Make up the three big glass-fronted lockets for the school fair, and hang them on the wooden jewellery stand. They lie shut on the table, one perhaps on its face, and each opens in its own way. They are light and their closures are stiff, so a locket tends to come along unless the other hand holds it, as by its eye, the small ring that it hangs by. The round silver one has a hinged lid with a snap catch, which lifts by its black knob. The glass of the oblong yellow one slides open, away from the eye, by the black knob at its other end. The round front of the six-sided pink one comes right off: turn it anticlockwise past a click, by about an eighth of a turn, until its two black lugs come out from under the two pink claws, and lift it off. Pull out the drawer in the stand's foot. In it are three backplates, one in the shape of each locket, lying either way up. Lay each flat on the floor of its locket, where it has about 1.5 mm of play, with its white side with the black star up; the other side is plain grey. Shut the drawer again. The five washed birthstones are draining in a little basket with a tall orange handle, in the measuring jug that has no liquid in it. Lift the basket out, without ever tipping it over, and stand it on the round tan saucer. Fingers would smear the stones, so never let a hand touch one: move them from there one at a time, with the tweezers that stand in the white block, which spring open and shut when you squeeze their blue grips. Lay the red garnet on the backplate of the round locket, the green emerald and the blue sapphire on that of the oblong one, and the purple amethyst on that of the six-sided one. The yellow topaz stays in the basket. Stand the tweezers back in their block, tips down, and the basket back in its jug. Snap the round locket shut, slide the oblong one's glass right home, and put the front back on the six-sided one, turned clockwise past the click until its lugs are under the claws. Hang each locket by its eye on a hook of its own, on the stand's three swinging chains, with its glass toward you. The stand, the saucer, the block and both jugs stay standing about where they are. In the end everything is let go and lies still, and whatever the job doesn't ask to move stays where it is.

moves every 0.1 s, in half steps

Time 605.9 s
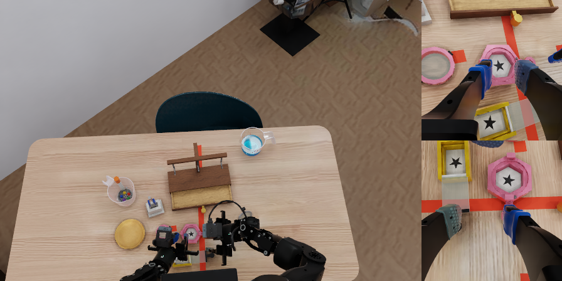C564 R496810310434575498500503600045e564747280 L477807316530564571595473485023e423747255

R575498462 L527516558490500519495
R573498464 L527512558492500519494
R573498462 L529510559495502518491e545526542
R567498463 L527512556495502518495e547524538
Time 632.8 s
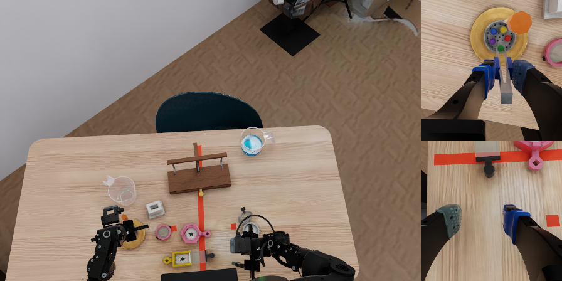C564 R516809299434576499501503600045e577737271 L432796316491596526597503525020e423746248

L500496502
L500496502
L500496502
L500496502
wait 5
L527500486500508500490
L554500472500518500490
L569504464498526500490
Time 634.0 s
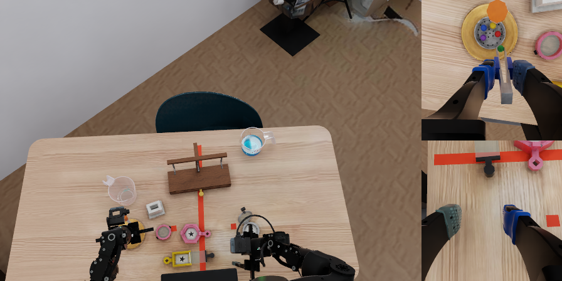C564 R516809299434576499501503600045e577737271 L436794315492596528598503519020e422746247

L572506460498526500490
L571504462498526500490
L569504464498524500490
L569502466498524500490e521516486
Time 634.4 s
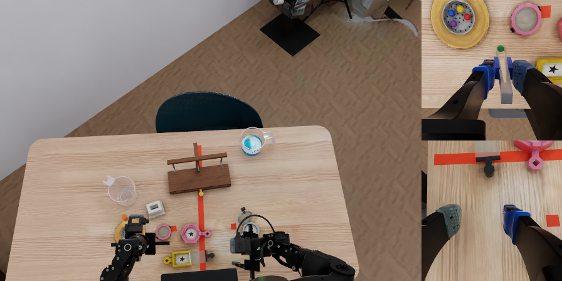C564 R516809299434576499501503600045e577737271 L450794307496596528600505500020e423747245

L573500464498524498490e525518486
L573500466498522496490
L569500468498522498490
L562500473500522498490
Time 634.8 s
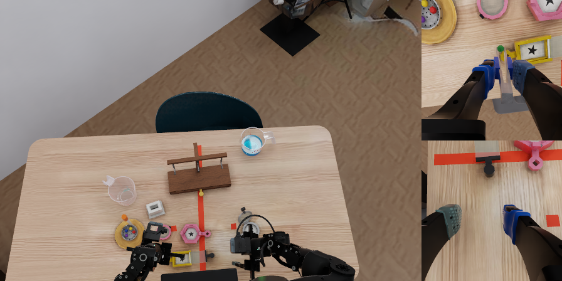C564 R516809299434576499501503600045e577737271 L462794301500596527599504485020e427749244

L556498479502518496490
L543496486502514498490
L531498489500510498490
L523506494500506498490e521512492
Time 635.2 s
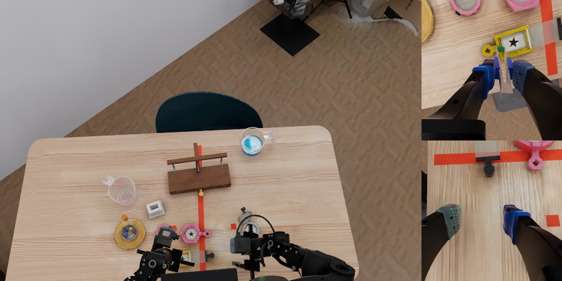C564 R516809299434576499501503600045e577737271 L469794298503596528597504476020e429751244

L516514497502504500490e521512488
L515518493
L511520491498502500490
L511518491498504500490
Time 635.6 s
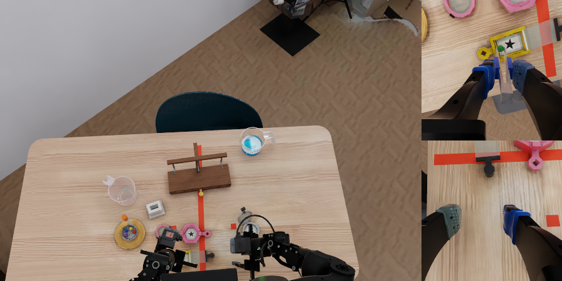C564 R516809299434576499501503600045e577737271 L471796297504596528597504475020e431752242

L511518491
L511516493498504500490
L509512493
L506506497
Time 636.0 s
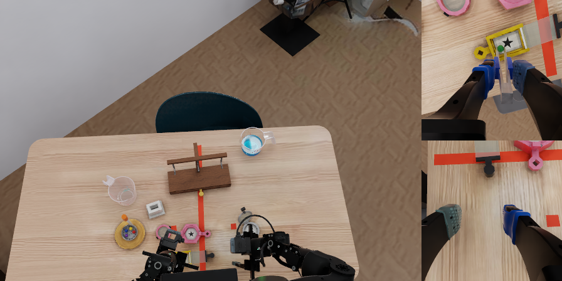C564 R516809299434576499501503600045e577737271 L472798297504596527596504473020e432752242

L504504496
L504504496
L504504496
L504504496
L502504498
hold
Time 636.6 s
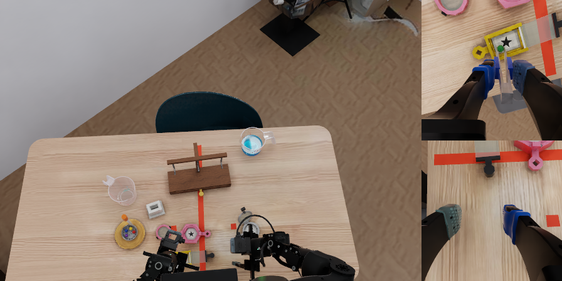C564 R516809299434576499501503600045e577737271 L472799296504596527596503473020e432752242

hold
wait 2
L502504504
L502510506
L503510510
